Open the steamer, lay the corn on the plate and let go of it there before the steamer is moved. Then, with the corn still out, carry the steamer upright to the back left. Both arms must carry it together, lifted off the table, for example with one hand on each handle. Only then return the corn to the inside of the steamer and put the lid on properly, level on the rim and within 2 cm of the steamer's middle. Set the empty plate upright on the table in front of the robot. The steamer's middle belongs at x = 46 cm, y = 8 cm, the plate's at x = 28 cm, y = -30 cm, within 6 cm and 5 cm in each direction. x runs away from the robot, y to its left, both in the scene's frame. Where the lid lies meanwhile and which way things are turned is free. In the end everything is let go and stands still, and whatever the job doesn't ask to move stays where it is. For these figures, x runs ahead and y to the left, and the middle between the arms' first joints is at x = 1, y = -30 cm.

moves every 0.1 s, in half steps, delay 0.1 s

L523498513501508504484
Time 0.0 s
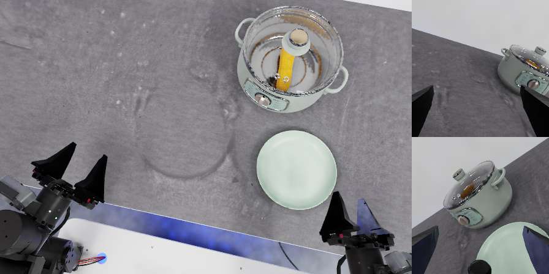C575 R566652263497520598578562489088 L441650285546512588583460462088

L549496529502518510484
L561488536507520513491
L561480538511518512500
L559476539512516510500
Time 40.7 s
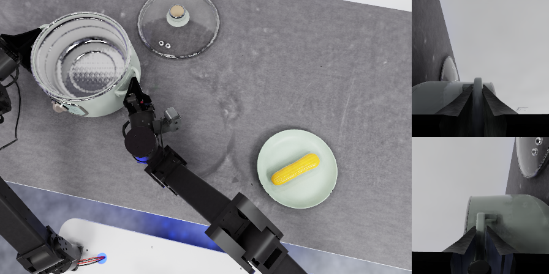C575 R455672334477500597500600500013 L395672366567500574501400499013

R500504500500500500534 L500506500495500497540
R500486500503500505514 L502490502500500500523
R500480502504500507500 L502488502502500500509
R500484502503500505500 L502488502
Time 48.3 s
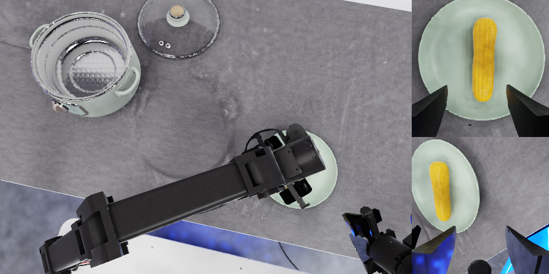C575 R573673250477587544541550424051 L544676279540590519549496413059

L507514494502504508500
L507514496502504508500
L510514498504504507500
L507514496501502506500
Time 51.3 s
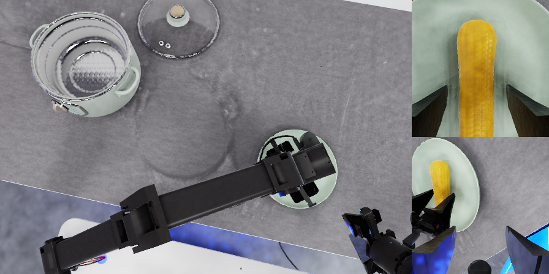C575 R572673249476586544541550424051 L554696282536592519547500412059

L509514504
L509512504
L507506503
L506502501
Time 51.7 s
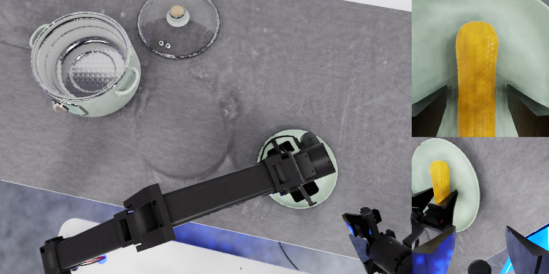C575 R572673249476586544541550424051 L555699282536592519547500412059

L506500499
L504500499
hold
hold
hold
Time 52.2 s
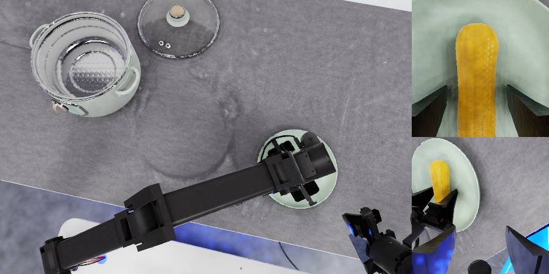C575 R572673249476586544541550424051 L555699282536591519547500411059

hold
hold
hold
L500502498500500502460
L500502498500500502460
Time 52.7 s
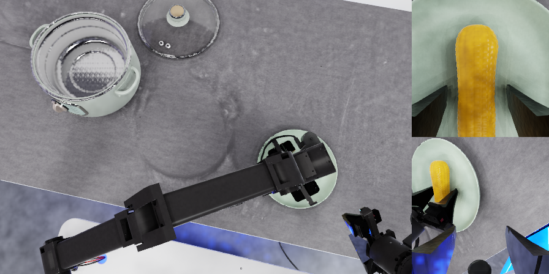C575 R572673249476586544541550424051 L555699282536591519546500411053

L500500498500502500460
L500498498500502500467
L500498500500500500468
L498498500500500500468
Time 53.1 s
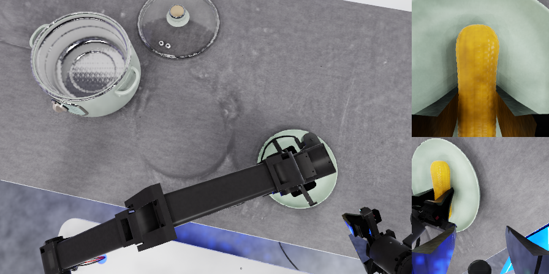C575 R572673249476586544541550424051 L555699282536591519546500411033

hold
L495478503
L489460504500498500490
L471446516500494500490
L457440527502492498490
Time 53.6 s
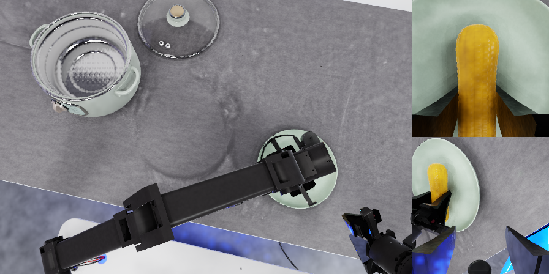C575 R572673249476586544541550424051 L553696282535592519546501411033

L446450534502490498490
L444458536502488498490
L448460533502490498490
L448460533502490498490
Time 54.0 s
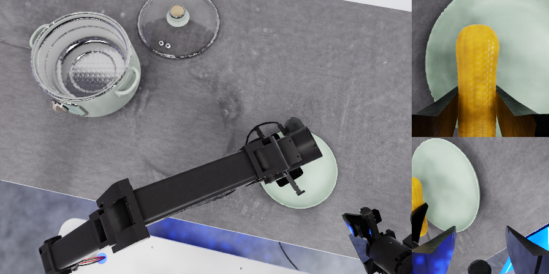C575 R572673249476586544541550424051 L543687288533592521552501414033

L446462534502490498490
L442464535502490498490
L442466535502490498490
L442468535501488496490
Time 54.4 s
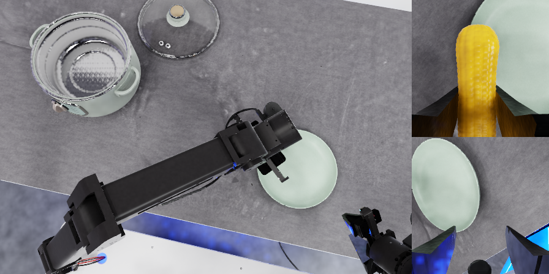C575 R572673249476586544541550424051 L531681294531592523557501418033

L442470535501488496490
L442472535502488498490
L442474535502490498490
L440476533502490498490
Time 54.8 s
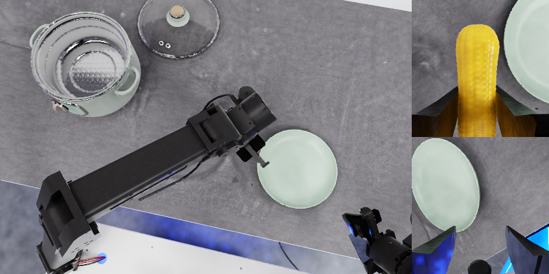C575 R572673249476586544541550424051 L519677300530592526564501423033

L438478534502488498490
L440478535501488496490
L440478535501488496490
L440478535502488498490
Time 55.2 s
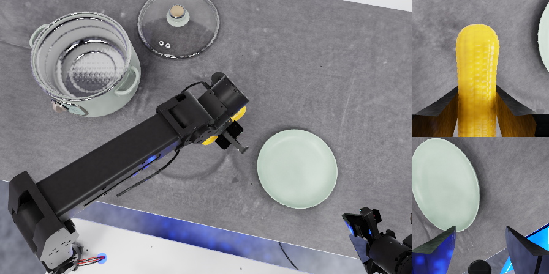C575 R572673249476586544541550424051 L507674307527592528570501429033

L440478533504488497490
L437478532502490498490
L437476532502490498490
L437476532502488498490
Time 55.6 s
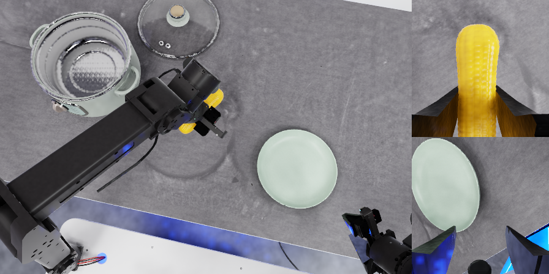C575 R572673249476586544541550424051 L495671313525592531576501435033

L439476529502488498490
L439474531502490498490
L437472532502490498490
L439470529502490498490
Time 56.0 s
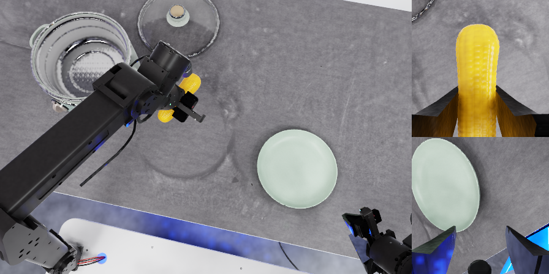C575 R572673249476586544541550424051 L482667319523592533581501441033

L441468531502490498490
L441468531502490498490
L439470529502490498490
L439470529502490498490
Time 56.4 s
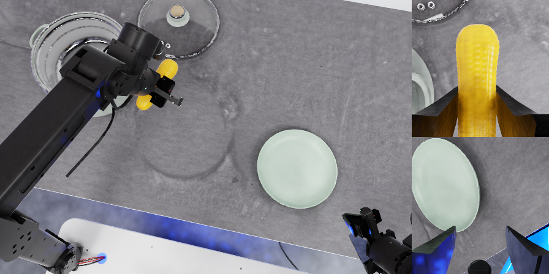C575 R572673249476586544541550424051 L470663326521592535585501448033

L439472531502490498490
L437474532502490500490
L437484532500490500490
L437490532500490498490
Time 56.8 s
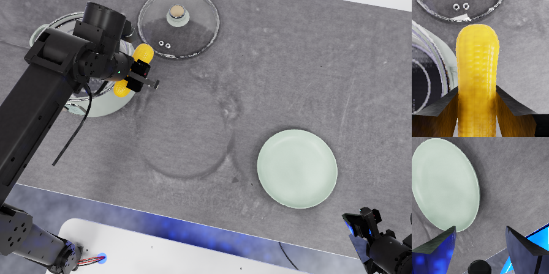C575 R572673249476586544541550424051 L456658333517591537589501455033

L437498532500488498490
L440502533502488498490
L441514533502490500490
L444524534502490500490
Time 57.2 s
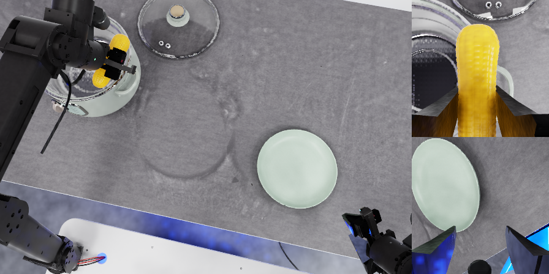C575 R572673249476586544541550424051 L445659338515592537593501462033

L448534533504490497490
L452540533504490497490
L458544531504490497490
L461548531504492499490
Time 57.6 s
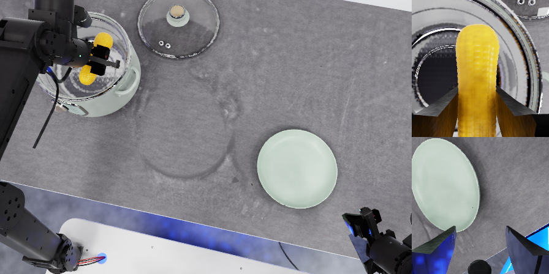C575 R572673249476586544541550424051 L435667343512592538595501469033

L465552528504492499490
L471550527504494497490
L480532521504496497490
L487526517
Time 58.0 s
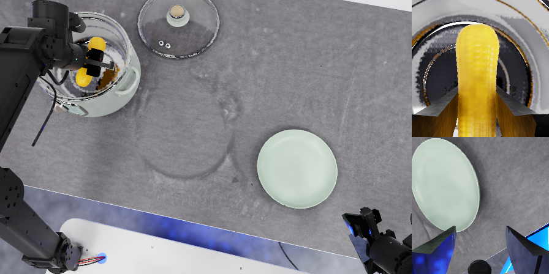C575 R572673249476586544541550424051 L428677347510592538597501474033

L493524514506498499490
L492528512
L492522512
L492516512504498499490
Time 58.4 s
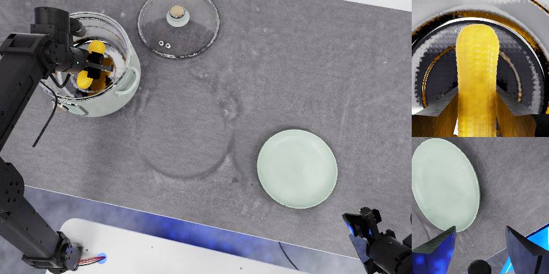C575 R572673249476586544541550424051 L426683348509592539597500475033

L496512509
L497512507
L497512507
L499514504
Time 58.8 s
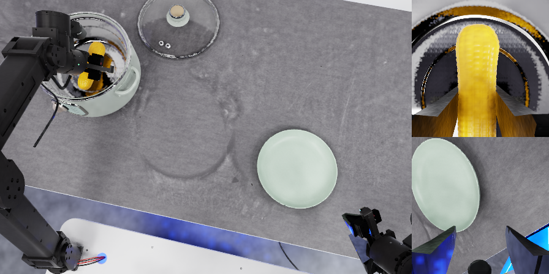C575 R572673249476586544541550424051 L425686348509592539597501476033

L499512504
L499504506
L499500506
L499498506
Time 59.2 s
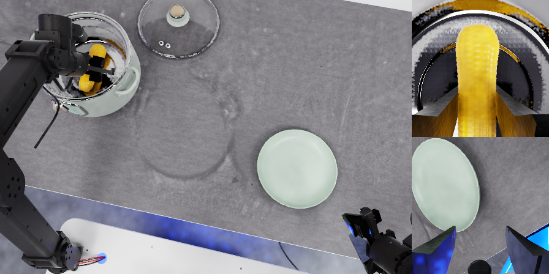C575 R572673249476586544541550424051 L425688348509592539597501476033

L499496506
L499498504
L499498504
L501498504
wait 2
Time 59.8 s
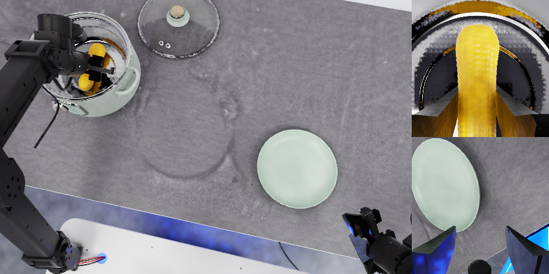C575 R572673249476586544541550424051 L425688349509591540597501476033

hold
hold
R500500500500500500474 L500500500500498500536
R500500500500500500474 L500500500500498500536
R500500500500500500486 L500500500500498500530
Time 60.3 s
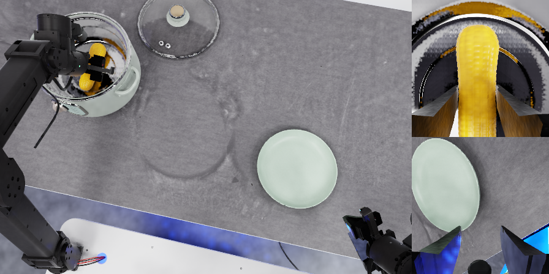C575 R572673249476586544541550424034 L425688349509591540597501476048

L500500500498500500510
hold
hold
hold
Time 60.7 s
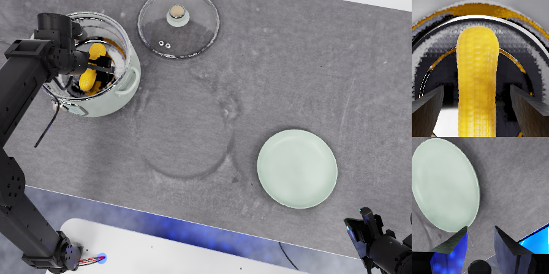C575 R572673249476586544541550424026 L425688349509591540597500476067

R495512507 L502470500500500500500
R493526516 L504440501502498502500
R495530517 L504436501
R498532519 L513434505507496505500
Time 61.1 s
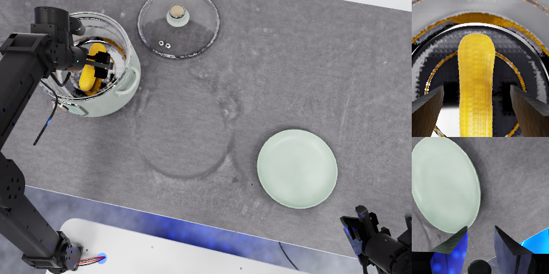C575 R571675251476586544542551424026 L426681350509591541597501476067

R496534521 L520436508508496507500
R496530519 L522442510509496506500
R496530519 L528442515513494505500
R494536522 L530442518516490507500
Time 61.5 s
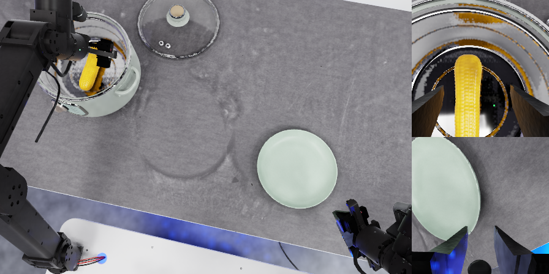C575 R570681254476586544542551424026 L431670352506589546597505478067

R496530519 L528450517513492505500
R501516512 L535458519515492505500
R503504505 L542464524517488505500
R502504502 L558474533521488504500
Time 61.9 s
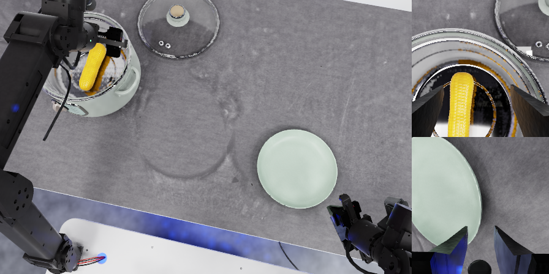C575 R569685257476586545541551424026 L437662356501584554598510483067

R502504500 L563488536523488503500
R502504500 L561502538523488501500
R502504500 L557504539522486499500
L559508539522486497500
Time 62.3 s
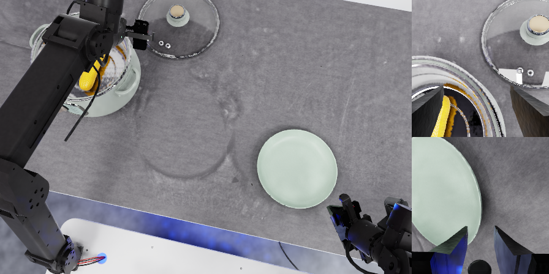C575 R569685257476586545541551424026 L450661361496577564598514489067

L559510539524486497500
L559516539525486495500
L557520537525486495500
L554526536523484493500
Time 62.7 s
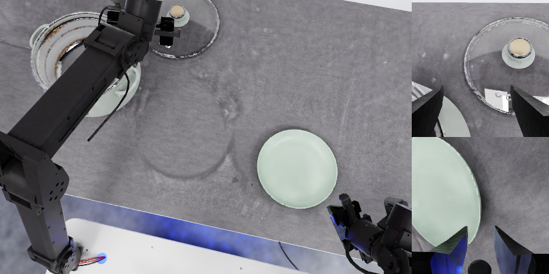C575 R569685257476586545541551424026 L463665367493568573599513497067

L552530534523484493500
L530516524517488494500
L525512521517490492500
L523514524517488492500
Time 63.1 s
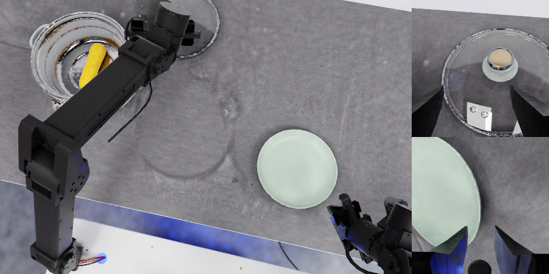C575 R569685257476586544541550424026 L472670372490559580599509506067

L529524521515488495500
L517514513509492496500
L511506512511494496500
L509504514511492496500
